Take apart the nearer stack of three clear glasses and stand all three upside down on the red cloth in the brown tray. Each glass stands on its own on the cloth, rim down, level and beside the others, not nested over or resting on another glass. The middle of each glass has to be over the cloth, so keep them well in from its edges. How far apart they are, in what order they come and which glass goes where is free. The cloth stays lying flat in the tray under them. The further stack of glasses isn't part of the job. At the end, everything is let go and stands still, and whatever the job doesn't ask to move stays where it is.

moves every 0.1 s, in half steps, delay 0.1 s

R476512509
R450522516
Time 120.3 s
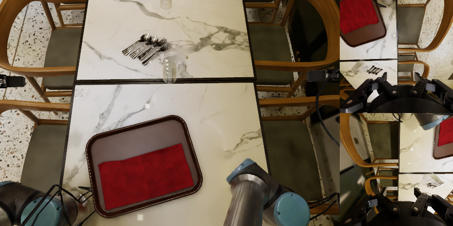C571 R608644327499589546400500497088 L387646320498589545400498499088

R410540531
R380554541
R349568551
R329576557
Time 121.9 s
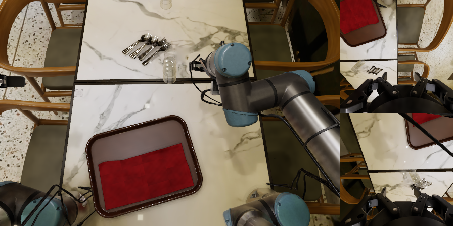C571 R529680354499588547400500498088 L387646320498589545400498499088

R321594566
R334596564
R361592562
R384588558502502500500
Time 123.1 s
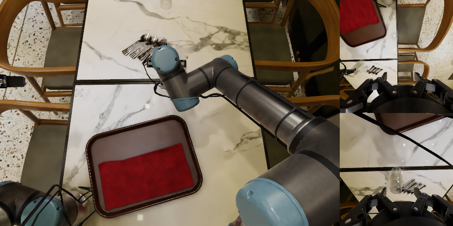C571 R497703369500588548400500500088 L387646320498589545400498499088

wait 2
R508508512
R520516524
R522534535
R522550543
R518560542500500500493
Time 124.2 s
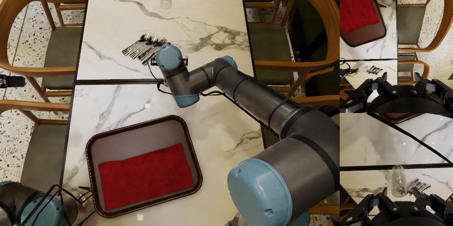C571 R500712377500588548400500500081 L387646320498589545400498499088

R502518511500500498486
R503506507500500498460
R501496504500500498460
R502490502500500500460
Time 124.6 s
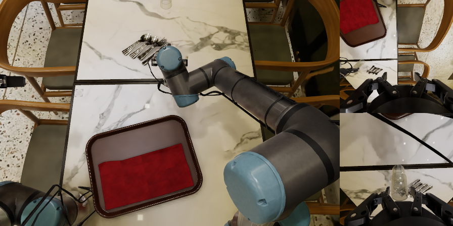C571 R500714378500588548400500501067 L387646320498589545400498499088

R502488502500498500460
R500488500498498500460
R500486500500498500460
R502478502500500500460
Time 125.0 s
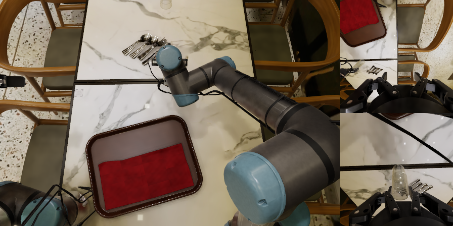C571 R500713378500588548400500500055 L387646320498589545400498499088

R502472502
R502458502
R502446502
R502430502
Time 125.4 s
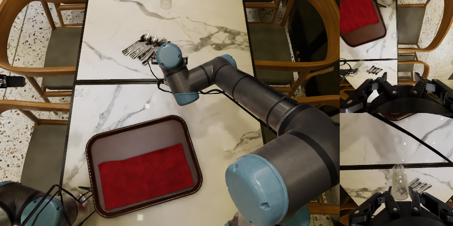C571 R500709378500588548400500500055 L387646320498589545400498499088

R502420500
R502418500
R502418500
R502438500
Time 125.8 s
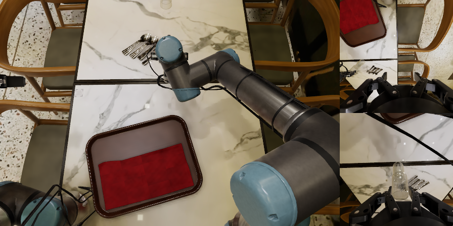C571 R500700378500588548400500500055 L387646320498589545400498499088

R502456500
R502474500
R502484502
R502492502
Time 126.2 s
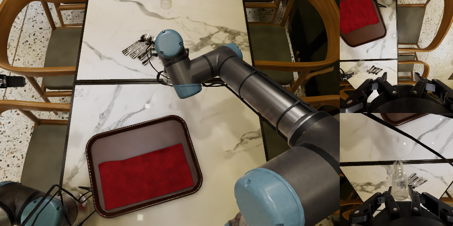C571 R500696378500588548400500500055 L387646320498589545400498499088

R502496502
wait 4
R493492482
R487484465
R472486427
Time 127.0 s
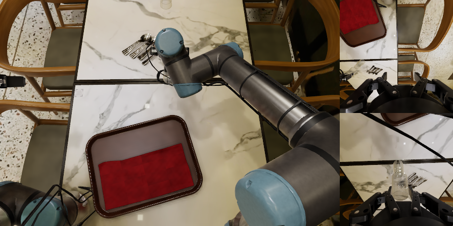C571 R500695377500588548400500501055 L387646320498589545400498499088

R458492394
R443502358
R432508331
R426514312
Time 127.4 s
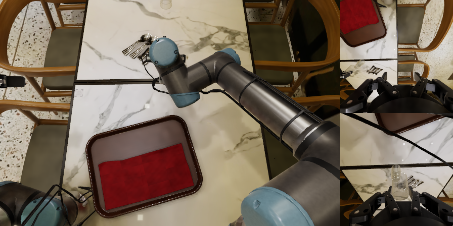C571 R493694362500588548400500501055 L387646320498589545400498499088

R422518301
R421518294
R420520292
R420520290
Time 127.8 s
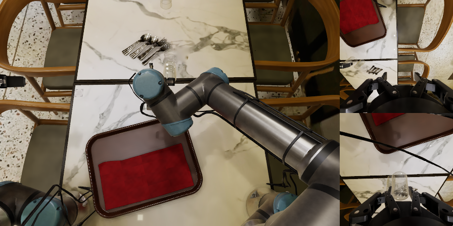C571 R484696338500588548400500501055 L387646320498589545400498499088

R420520290
R422520290
R422520290
R422520290
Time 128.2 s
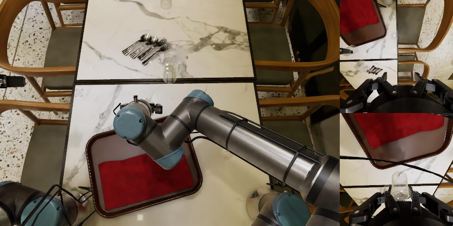C571 R475697316500588548400500501055 L387646320498589545400498499088

R422520290
R422522290
R420522292
R419534294
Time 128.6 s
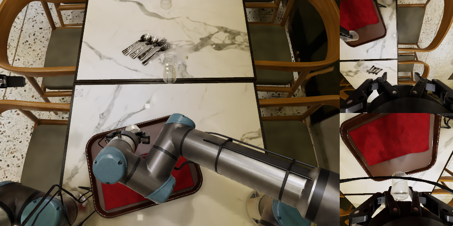C571 R465699292500588548400500501055 L387646320498589545400498499088

R421546296
R428574312
R434596330
R451618370
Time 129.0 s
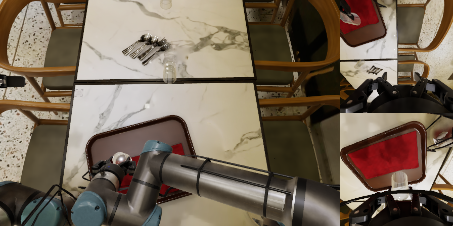C571 R456705268500588548400500501055 L387646320498589545400498499088

R466632405
R479628441
R491622465
R498602481
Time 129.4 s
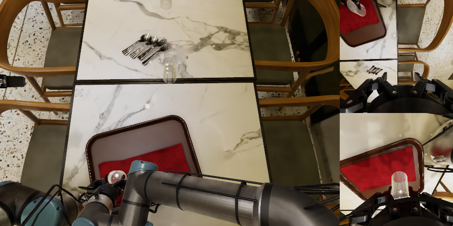C571 R452722257500588548400500501055 L387646320498589545400498499088

R500582490
R502556492
R503536495
R503522496500498498523
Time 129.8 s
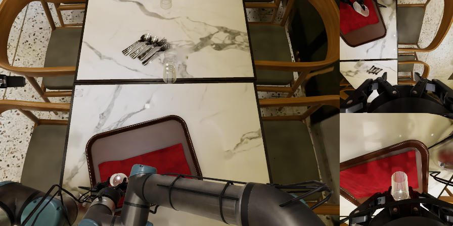C571 R451729257500588548400500501055 L387646320498589545400498499088

R503514496500498498523
R503510496500498498523
R503508496500498498523
R503506496500500500522
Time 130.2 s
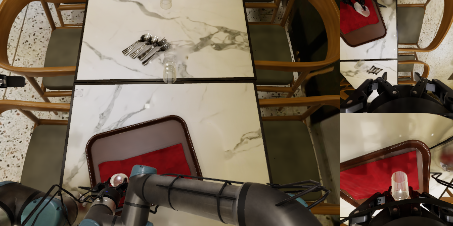C571 R451730257500588548400500500076 L387646320498589545400498499088

R503506496
R500504498
hold
hold
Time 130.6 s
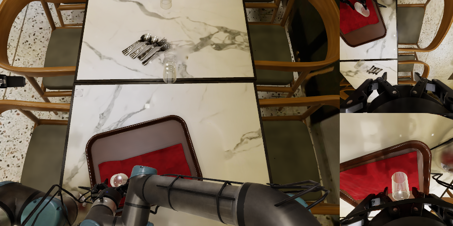C571 R452730256500588548400500500078 L387646320498589545400498499088

hold
R500478500
R500456500
R504418503
R502382509
R521370545 L521518508502506498500
R541366582 L542538517507512497500
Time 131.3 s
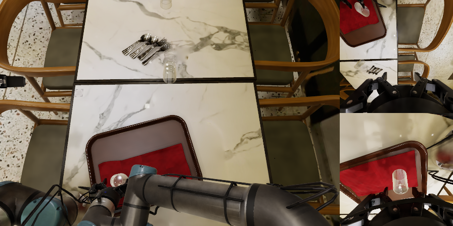C571 R452721257500588548400500501078 L387646320498589545400498499088

R563390625498498500507 L574568529509522494500
R579416655500498500507 L598590538514528493500
R591446674498498498510 L623612547516534491500
R597466685500500500510 L638626554518538491500
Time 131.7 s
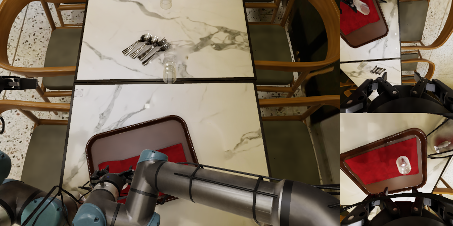C571 R459708272500588548400500500083 L396654324504587549400500508088

R600480692500500500505 L650636557520542490500
R602486694 L656642558520546490500
R601490696 L660646559521548488500
R601492696 L660646559523550488500
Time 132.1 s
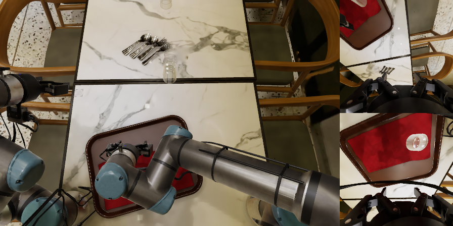C571 R472706298500588548400500500088 L417672333519581555404503528088

R603492696 L660648557523552488500
R603492696 L660646557523552488500
R603492696 L660646557523552488500
R601494696 L658646556523552488500
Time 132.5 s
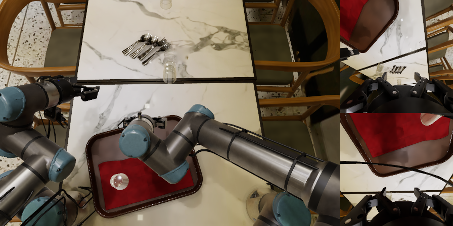C571 R483705319500588548400500500088 L434687340533576557411504546088

R597496697 L658646556523550488500
R593500698 L656648558523550488500
R578502691 L655648560521546488500
R567506683 L653648561520544490500
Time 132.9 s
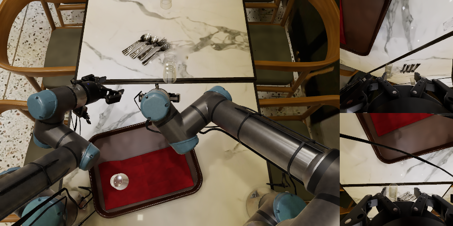C571 R494705342500588548400500500088 L453705347548568555423503564088

R549510663 L645638562518538489500
R534514646 L634632562516536491500
R521514620 L617616558514526493500
R512514600 L601604555509520496500
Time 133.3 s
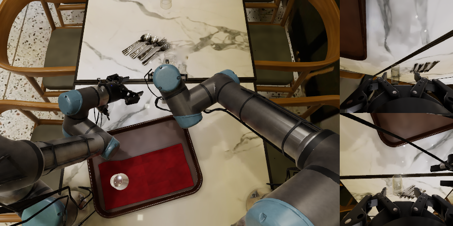C571 R500707363500588548400500500088 L471723356560562551435501576088

R506510571 L580584549507512497500
R503506546 L565570542502506498500
R503502525 L545548530
R501500515 L529530518
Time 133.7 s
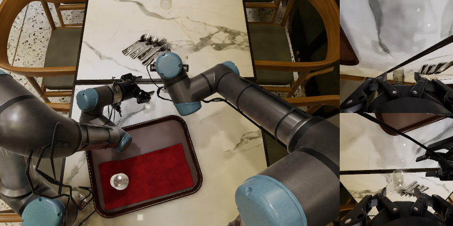C571 R500708369500588548400500500088 L480731361562560550438500578088

R500500508 L516516511
R501498504 L509508506
R501498504 L504504503
hold
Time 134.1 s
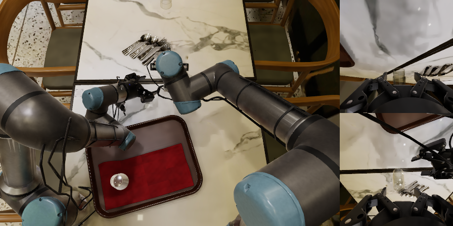C571 R500708370500588548400500500088 L481733362562560549438500578088

hold
hold
hold
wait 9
L514510511
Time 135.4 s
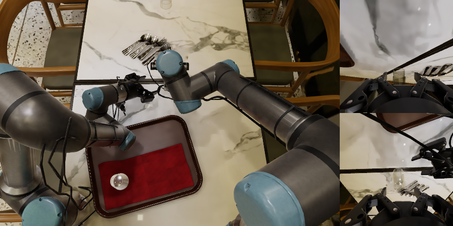C571 R500708370500588548400500500088 L481733362563560550438500578088

L528520524
R500518508 L549534540
R498536518 L565546554
R498556530500500500495 L577546563
R500572541500500500495 L584546568
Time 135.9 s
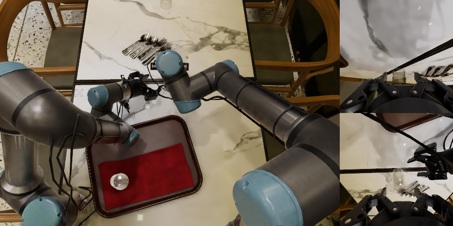C571 R500710371500588548400500500088 L487736367563560550438500578088

R500576543500500500491 L581538565
R500574543500500500491 L577532563
R501564537500500500490 L565524552500500500495
R500552531500500500491 L555518542500500500495
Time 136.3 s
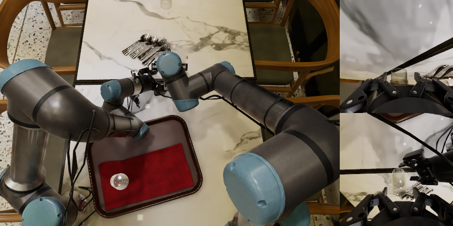C571 R500719376500588548400500500080 L496740375563560550438500578088

R500534522500500500487 L537512528500500500460
R499518514500500500488 L523510517500500500460
R500504508500500500460 L513506509500500500460
R501496504500500500460 L507506504500500500460
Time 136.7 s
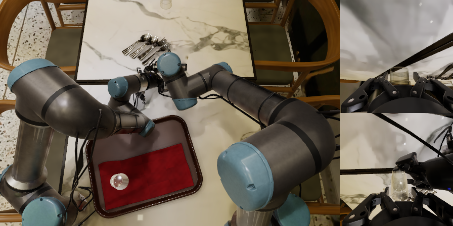C571 R500723378500588548400500500069 L500741378563560550438500578074

R500492502500500500460 L504504503500500500460
R500490502500500500460 L502504500500500500460
R500486502500500500460 L502504500500500500460
R500484502502500500460 L502504500500500500460
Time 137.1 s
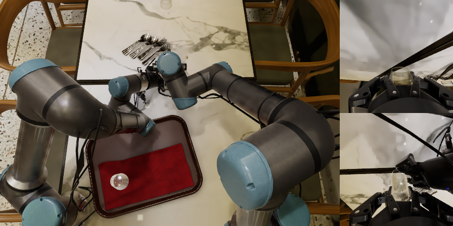C571 R500723378500588547400500500054 L501741378563560550438500578062

R500472502502500500460 L502504500
R500464502502500500460 L502504500
R500444500 L502504500
R500426500 L502504500
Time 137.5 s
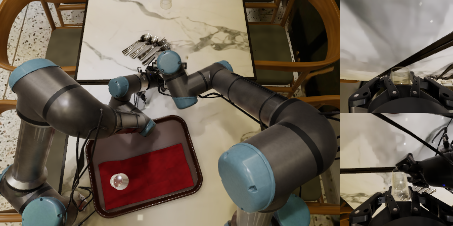C571 R500720379500588548400500500054 L501741378563560550438500578062

R500404500 L500504500
R500388500 L500504500
R500386500 L500504498498500502526
R500390500 L500504498498500502526
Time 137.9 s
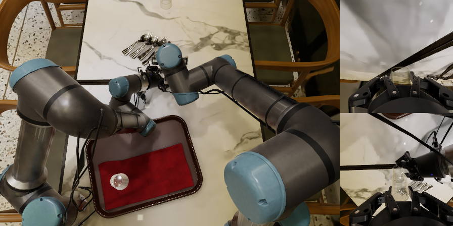C571 R500709379500588548400500501054 L501741378563560550438500578062

R500418500 L500504498498500502526
R500444500 L498504498498500502525
R500466500 L498504498500500500525
R500480500 L500500500500500500511
